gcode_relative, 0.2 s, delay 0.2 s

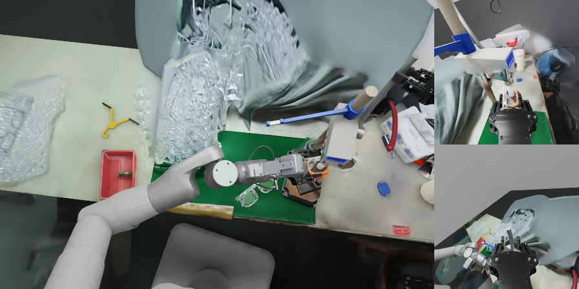R 590 -228 450, 44 85 -28, 75 -52 -40, 35. L 446 -154 185, 43 -86 -28, -90 -41 -12, 44. Camera 195 28 1003, 27 8 -96, 30 -96 0

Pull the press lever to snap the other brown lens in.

T1 G91 G1 X-3.5 Y-4.5 Z2.3 A0.2 B0.0 C0.1 S36.1
T2 G91 G1 X4.8 Y7.2 Z-0.1 A0.4 B-0.3 C0.1 S0.0
